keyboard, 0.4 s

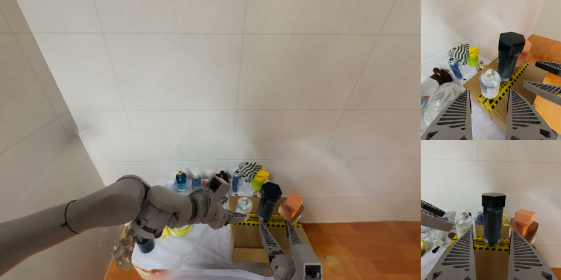R 214 541 317, 0 25 97, 100 -2 0, 79. L 86 530 371, 57 67 48, 63 1 -77, 80. Base. Camera 743, 0 55 84, 100 -1 0

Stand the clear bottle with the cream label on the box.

L> a1 r1 s1 z2
